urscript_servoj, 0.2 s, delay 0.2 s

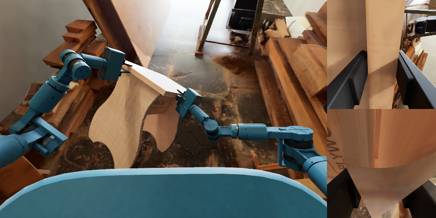R joints 143 -74 -9 82 -34 -49 -127, 620 -91 650, 88 40 -26, 44 -46 77, 30. L joints -130 -80 132 -98 -27 69 -101, 689 179 782, 61 -49 -63, 48 -40 78, 28. Torso joints 16. Base. Camera 65 -1 1262, 59 -1 -81, -2 -100 -1
servoj([2.4939, -1.2858, -0.1606, 1.4278, -0.5888, -0.8526, -2.2200]) # right
rq_move(150) # right
servoj([-2.2656, -1.3990, 2.3123, -1.7081, -0.4722, 1.1965, -1.7609]) # left
rq_move(154) # left
set_torso([0.016])
set_base([0.000, 0.000, 0.0000])

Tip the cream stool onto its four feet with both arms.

servoj([2.4865, -1.2991, -0.1685, 1.4438, -0.5927, -0.8875, -2.2435]) # right
rq_move(194) # right
servoj([-2.2330, -1.3710, 2.2990, -1.7610, -0.4738, 1.1899, -1.7633]) # left
rq_move(195) # left
set_base([0.000, 0.000, -0.0002])
